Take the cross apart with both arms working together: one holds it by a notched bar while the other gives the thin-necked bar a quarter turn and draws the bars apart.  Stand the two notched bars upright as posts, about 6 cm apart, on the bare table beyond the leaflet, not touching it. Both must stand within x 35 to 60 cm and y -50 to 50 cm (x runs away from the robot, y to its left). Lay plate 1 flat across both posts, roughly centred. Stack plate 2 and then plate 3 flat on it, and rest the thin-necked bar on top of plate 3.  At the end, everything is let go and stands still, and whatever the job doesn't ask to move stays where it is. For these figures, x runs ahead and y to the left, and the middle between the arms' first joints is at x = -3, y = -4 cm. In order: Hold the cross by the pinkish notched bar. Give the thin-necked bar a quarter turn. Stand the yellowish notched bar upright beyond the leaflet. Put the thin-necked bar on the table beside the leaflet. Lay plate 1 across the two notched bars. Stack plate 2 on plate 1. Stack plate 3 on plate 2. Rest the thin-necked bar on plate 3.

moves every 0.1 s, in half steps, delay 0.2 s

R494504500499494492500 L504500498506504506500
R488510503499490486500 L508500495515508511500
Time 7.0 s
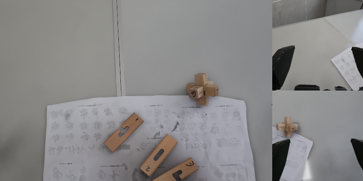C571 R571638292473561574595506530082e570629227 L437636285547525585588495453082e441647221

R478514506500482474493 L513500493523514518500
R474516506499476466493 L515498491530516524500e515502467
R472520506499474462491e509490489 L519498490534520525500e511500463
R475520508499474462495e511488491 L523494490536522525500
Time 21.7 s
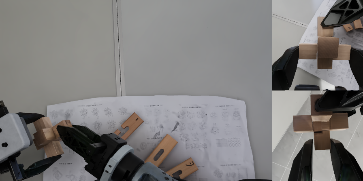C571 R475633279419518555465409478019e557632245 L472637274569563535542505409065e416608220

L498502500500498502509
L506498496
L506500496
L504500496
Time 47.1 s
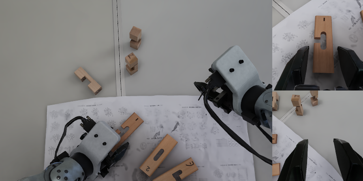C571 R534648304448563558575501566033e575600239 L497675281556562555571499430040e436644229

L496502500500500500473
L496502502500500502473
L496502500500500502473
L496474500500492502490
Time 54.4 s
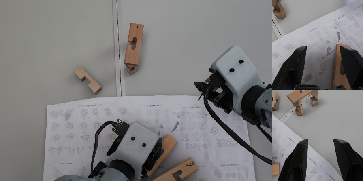C571 R534648304448563558575501566033e575600239 L512664281543559568584502446047e456651235

L509516463496512502500
L508516469496510502500
L506514473496508500500
L506512475496506500500
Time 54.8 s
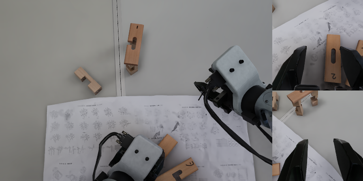C571 R534648304448563558575501566033e575600239 L513666275547561564579502439047e454651233

L504510478496506500500
L504510480496506500500
L504512480496506500500
L502510480496504502500
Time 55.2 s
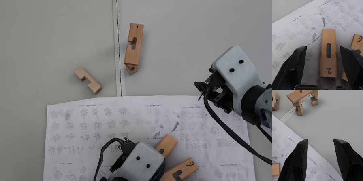C571 R534648304448563558575501566033e575600239 L514667272549561562578501437047e453651232

L503508484
L501506488
L501506490
L501506490
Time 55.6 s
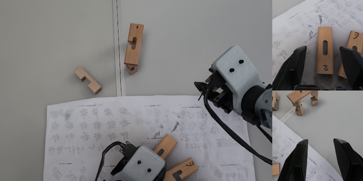C571 R534648304448563558575501566033e575600239 L515668270550562560576501435047e453651231

L501506490
L501506490
L501506492
L502504496
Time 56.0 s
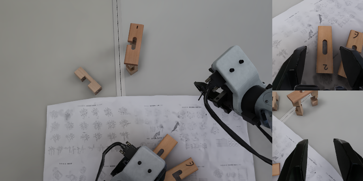C571 R534648304448563558575501566033e575600239 L515668270550562560576501435047e453651231

L500502498
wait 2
Le484492525
Le473484542
hold
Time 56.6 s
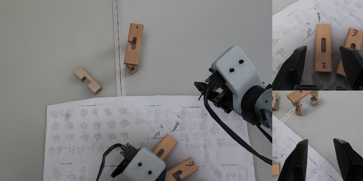C571 R534648304448563558575501566033e575600239 L515669269550563560576501435047e452651231

L504502494
hold
L494500506
L496498506
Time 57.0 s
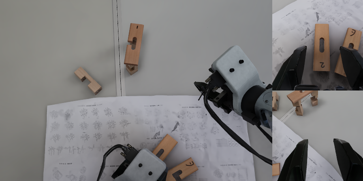C571 R534648304448563558575501566033e575600239 L515669269551563559576500435047e450650235

hold
hold
hold
hold
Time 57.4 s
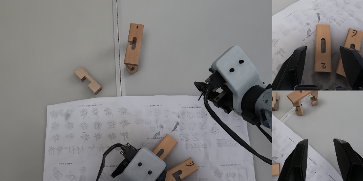C571 R534648304448563558575501566033e575600239 L515669269550563559576501435047e450649236

hold
L509508509500500500488
L517514517498502500488
L524524522498502500492
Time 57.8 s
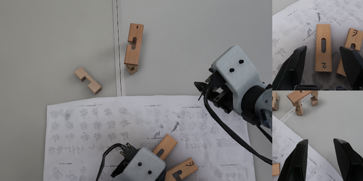C571 R534648304448563558575501566033e575600239 L515669269550563559576501435045e450649236

L522530524
R497506490500490500500 L513530517
R494510480500480500500 L505526510
R491518467502468500500 L502514504
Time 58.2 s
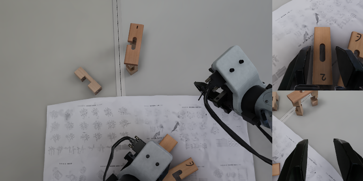C571 R534648304448563558575501566033e575600239 L518673272551564558575500434035e452649238

R493524458502460498500 L500508502
R490526453502456498505
R490526453502454496505
R490526451502454496506 L498500502500500500465
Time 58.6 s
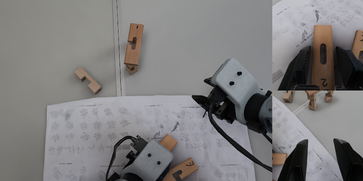C571 R532651298437562547561502579034e576601237 L519676273551564558575500434035e452649238

R490528451500454496500 L498500502500500500465
R490528449500454498500 L498502500500500500473
R490528449500454498500 L498500502502498500473
R492530448500454498500 L498500500502498500474
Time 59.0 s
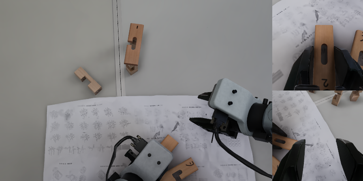C571 R530655290427562529538501593040e576603237 L519676273551564558575500434028e452649238

R492530446500454498500
R494530446500454498506 L498474504
R492530446500454498506 L497450508
R492526452498460498500 L488438527498494498490
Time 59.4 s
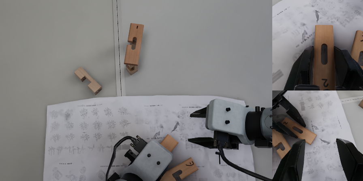C571 R529659281422562508511501599042e575607238 L518676273550564559576500435028e452649238

R495524458498464496500 L479442544498488498490
R497522460498468498500 L472448556498484498490
R497522462498468498500e494524502 L471452560498484498490
R497522462500470498500e494524500 L469456563498482498490
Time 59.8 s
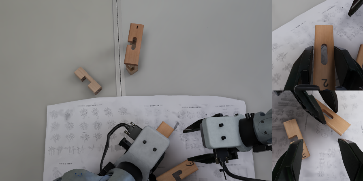C571 R527663273423563490487500599046e574610240 L515667279547564562579501439028e454648242

R495520466500470498500 L467460565498482498490
R495516466502468498500 L467464567498480498490
R495518464500468498500 L465466569498478498490
R497518462498470498500 L463470569498476498490
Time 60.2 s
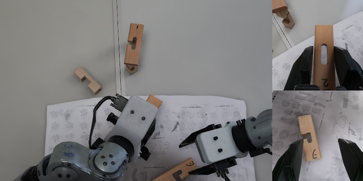C571 R527667267426563476469501595046e573614240 L510659291540563567585501448028e455646248

R498514474498480498500 L463478567498472498490
R501508486498490498500 L467486563500470498490
R499504492 L470490556500472498490
R498504494 L479490542502480498490
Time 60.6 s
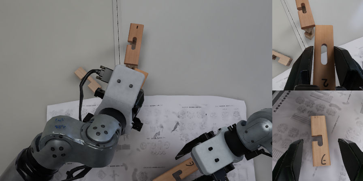C571 R526669263431564466456501590046e571616242 L504654303530563571592501461028e456642254

R498502494 L485492535502482498490
R498502494 L487492533502484498490
R500502496 L487492533502484498490
L490490527502488498490
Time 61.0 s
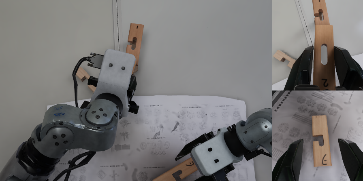C571 R526669262432564465455501589046e571616242 L500654309521564574596501472028e457641256

L492490523502490498490
L494490521502490498490
L496492520502490498490
L494490521504492498490
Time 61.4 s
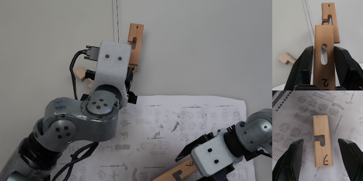C571 R526669262432564464455502589046e571616242 L498654313516564575598501479028e457640257

L494490521504492498490
Re499490508 L495490514504494498490
Re498490506 L499488512
L501488508
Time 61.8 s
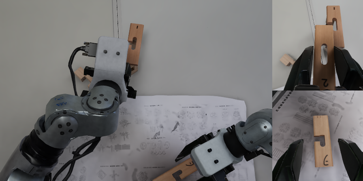C571 R526669262432564464454502589046e571616242 L497655315512564576599501483028e458640257

L502490506
R500498504 L502490506
L502490506
L502490506
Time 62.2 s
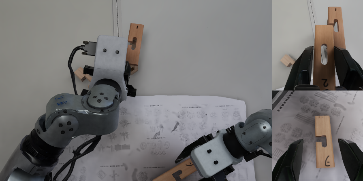C571 R526670261433564463454502589046e571615243 L497655316512564576599501484028e458640258

L500494504
hold
hold
hold
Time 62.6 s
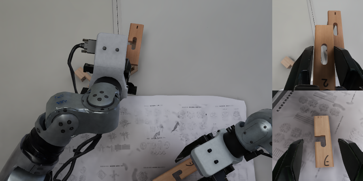C571 R526669262432564464454502589046e571615243 L497653316512563577599500485028e459639258

R500520506500496500492 L509502513
R499540510500494500492 L518502525
R503542510502494500495 L525506542
R510534501 L532510552498498502490
R508520497 L530516552
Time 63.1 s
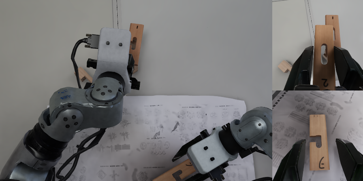C571 R525673263431562463453501588039e568618244 L499653319513562577599499484028e460638260

R504512496 L524520548
R502508496 L512522529
R502506496 L501520514
R500504496498498498461 L498516504
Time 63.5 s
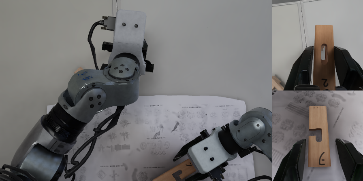C571 R526676264432563463452500588039e566621245 L505655328512563577599499485028e466633264

R500504496498498498461 L500512500
R500504496498498498472 L500510498
R500504496500500498472 L500506498
R500502498500500498472
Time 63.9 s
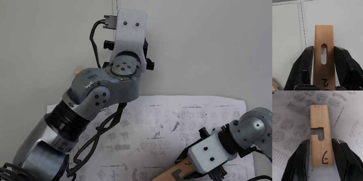C571 R526676264432563463452500588028e566621245 L505657329511563577599500486028e466632264

R500502498e500494506
R502490498498508500490 L502502500500502502516
R502480498498520500490 L502502500500502502516
R498462498498534500490 L500502500500500502513
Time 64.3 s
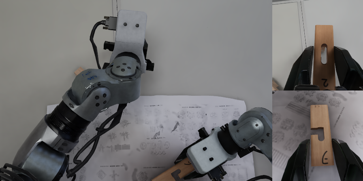C571 R526676263433564463452501588028e567620245 L505657329511563577599500486028e466632264

R488448501500540504490
R484442501498544506490
R482440501498546506490
R480442506498546506490 L497478490
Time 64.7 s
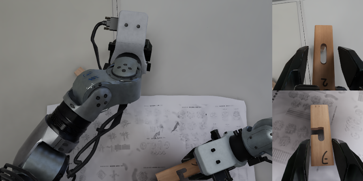C571 R528670264429566477470502596028e573612240 L505658329511563577599501485042e466633264

R481446508500546506490 L496456478
R479456514500542506490 L472452476500510498500
R481462516500540506490 L444464482498516498500
R483472513500532504490 L443478488498516498500
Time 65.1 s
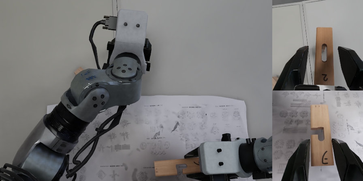C571 R527662265425566498498501600028e577602233 L504653327510563577599502485042e465632264

R485474517500530504490 L449488490498520496500
R486476521500530504490 L441496495498520496500
R488478521500530504490 L434498499498518498500
R486480523500532502490 L440498499498522496500
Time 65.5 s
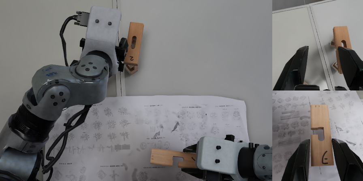C571 R525657267425565513518501598028e578598230 L492650326516563576597502477042e455632264

R484484527500534502490 L434500499498522496500
R486486525500532502490 L434500501500518496500
R486490527500532502490 L434500503500518498500
R484490531500532502490 L428498506500518496500
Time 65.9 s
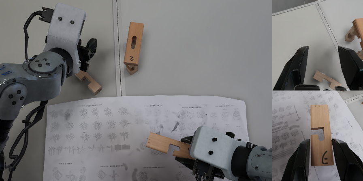C571 R523655272429565528537501593028e578596229 L479650326525564572594501466042e442628261

R484492529500530502490 L428500506500516498500
R483492535500536502490 L456504501500510498500
R479494542500540502490 L482502501
R477494546498544502490 L492500501
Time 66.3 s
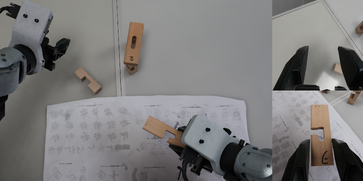C571 R520654278436565541554500584028e578598232 L468650327534564569590500456042e433623257

R481494546498546500490 L488498503
R484494547498548500490e481542540 L488498503
R484494547500548500490e477546542 L490498501
R488492551502550500490 L492498501
